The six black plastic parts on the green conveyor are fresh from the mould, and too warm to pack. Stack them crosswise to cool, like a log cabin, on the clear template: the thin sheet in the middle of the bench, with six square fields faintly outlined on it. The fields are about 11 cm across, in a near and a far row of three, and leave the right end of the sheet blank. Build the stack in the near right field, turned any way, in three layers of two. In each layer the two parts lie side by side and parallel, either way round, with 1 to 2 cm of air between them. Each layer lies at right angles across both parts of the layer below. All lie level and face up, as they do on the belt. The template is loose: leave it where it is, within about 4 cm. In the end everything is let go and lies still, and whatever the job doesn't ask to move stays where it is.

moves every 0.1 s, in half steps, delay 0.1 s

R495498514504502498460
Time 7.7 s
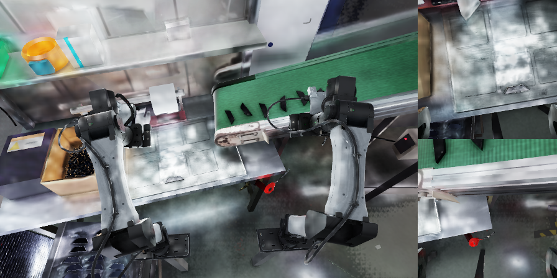C556 R573652362497586550600501504098 L434653353496588546600500509098

R491498526506502494460
R472500545510500493464
R455506558513498491484
R432516574515494489492
R419522584517492489500
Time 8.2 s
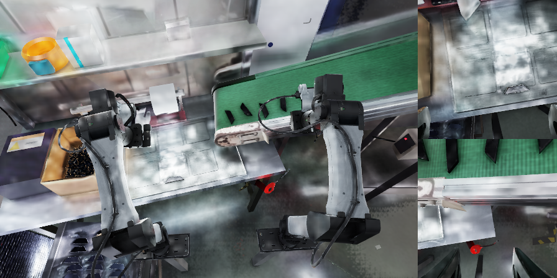C556 R567652367498584553600497509044 L434653353496588546600500509098

R401526597521490487500
R390528604523488485500
R382532608527490485500
R380534608529490486500
R382534600529492486500
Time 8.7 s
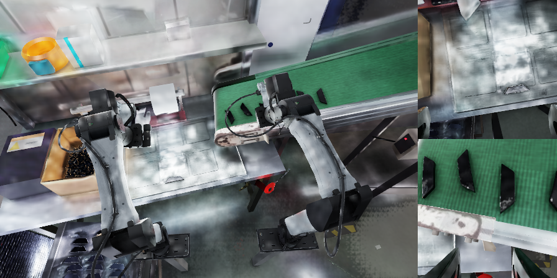C556 R543660382496581559596488524044 L434653353496588546600500509098

R383534596529494488500
R396532581527496489500
R408528569525496491500
R433516552520498495500
R450510541516500497500
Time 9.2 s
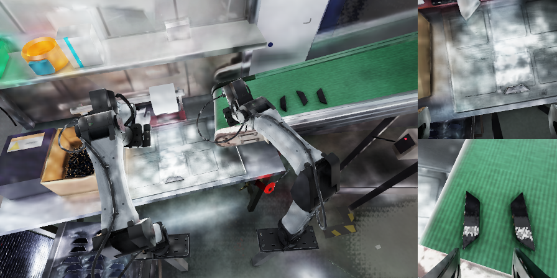C556 R520671395496575566592477532044 L434653353496588546600500509098

R470500528512502499500
R483490521512504501500
R491484518510504501500
R493482516510504501500
R493484514508502500500
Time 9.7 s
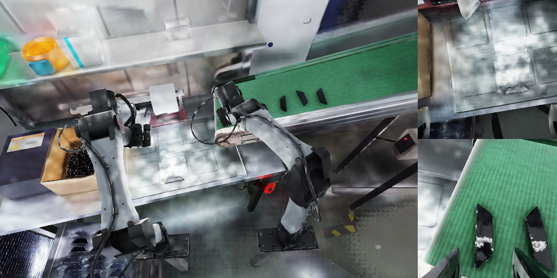C556 R516674398497574568591474532044 L434653353496588546600500509098

R493486512508502502500
R493488510506502502500
R496494506
R496498504
hold
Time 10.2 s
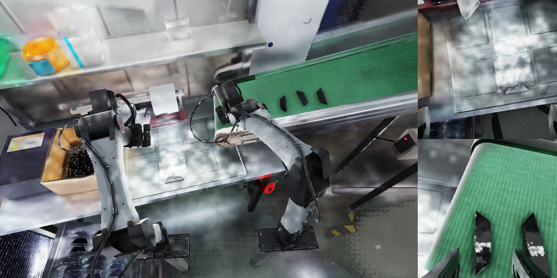C556 R515672400497571570592474530044 L434653353496588546600500509098

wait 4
R498510508
R493522518498500500500
R497546522496500500500
R505562520494500500500
R513566511
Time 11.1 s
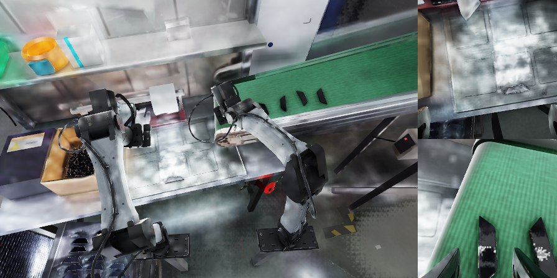C556 R514675402498572570592474530044 L434653353496588546600500509098

R518568503494500498500
R518558503494500500500
R514544505
R512540503
R512540501
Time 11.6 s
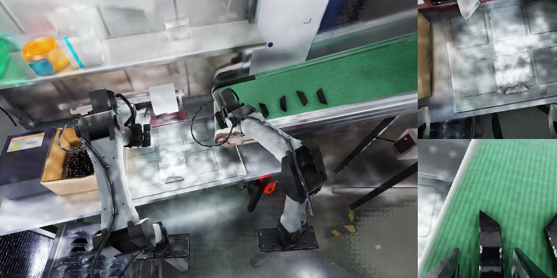C556 R515684403499572569592474529044 L434653353496588546600500509098

R514544497494496498500
R514544495492496498500
R514536495492496498500
R510530495494496498500
R513530491492496498500
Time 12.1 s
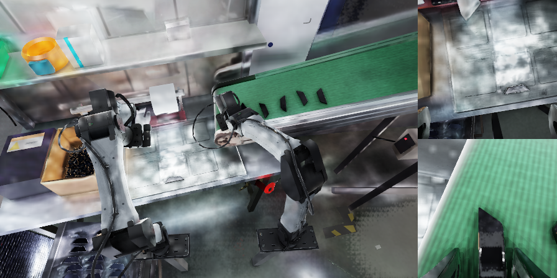C556 R516687404499572569592474528044 L434653353496588546600500509098

R513530491492498498500
R513530489490498495500
R515530489490498495500
R515530487490498495500
R515528487488498495500
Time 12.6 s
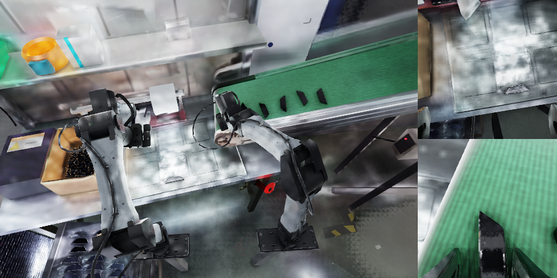C556 R516687404498571571592474529044 L434653353496588546600500509098

R515528485488500495500
R515528485488500495500
R515528485488502493500
R515528485488502493500
R515528485488502493470
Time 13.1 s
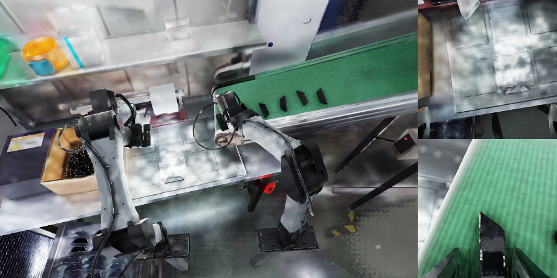C556 R516687405496570571592475530044 L434653353496588546600500509098

R515528485488502493470
R513526485488502493484
R513524485488502493494
R513524485488502493494
R513526485488502493494
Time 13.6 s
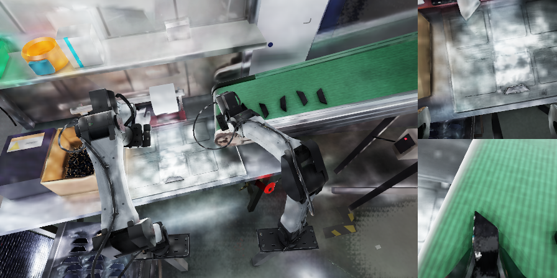C556 R516687405496570571592475530020 L434653353496588546600500509098

R515510485492502496504
R515496483494502498500
R515476481500502500500
R517456479504502502500
R492448470506496506500
R460444464509492513500
R420442452513482519500
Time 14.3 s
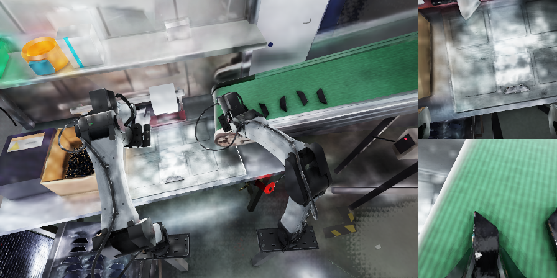C556 R518687402496572570592475530020 L434653353496588546600500509098

R393440432515474525500
R357450402514462531500
R324462374510448539500
R334492377510448539500
R372504419514460541500
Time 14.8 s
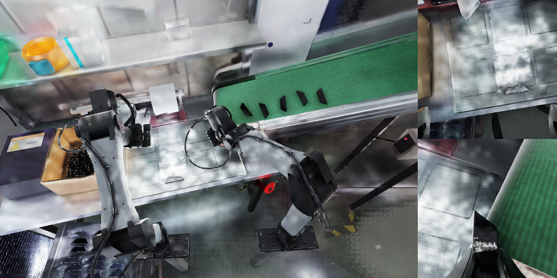C556 R501690385479572567586481547020 L434653353496588546600500509098

R405526451514470541500
R412536467514470543500
R419532486514470545500
R426532504512472543500
R433512518514476541500
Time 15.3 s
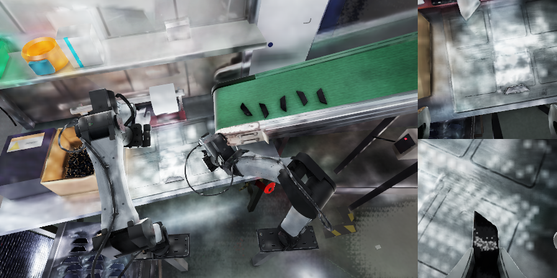C556 R494713370462575555578493563020 L434653353496588546600500509098

R438494529518478539500
R440472539522484535500
R440462541524486531490
R462472536521494519490
R488486531514502507504
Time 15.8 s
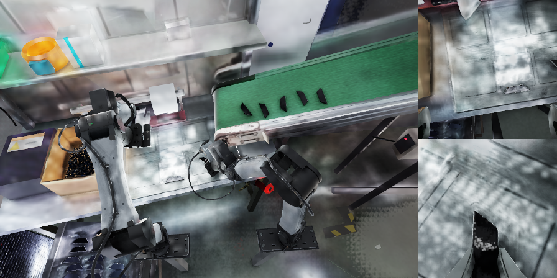C556 R491725371452573549573502568020 L434653353496588546600500509098

R491480528514504505500
R483470527514502509500
R479466523516500509490
R479466523516500509490
R479466523516500509504
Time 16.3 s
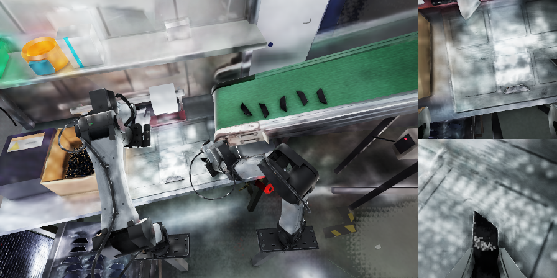C556 R492727371452573549573502568020 L434653353496588546600500509098

R477466523514500509500
R479468523514500509500
R479470521512500509490
R481472517510500507490
R485478513508500504504
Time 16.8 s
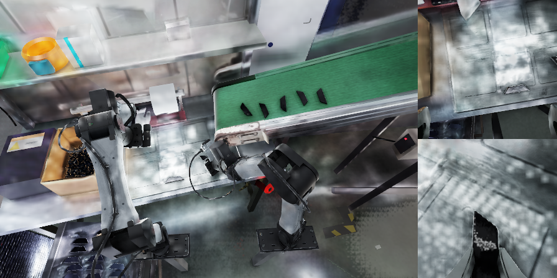C556 R491725373451570552574501567020 L434653353496588546600500509098

R490486507
R496494502502500502490
hold
R498500498500498500504
hold
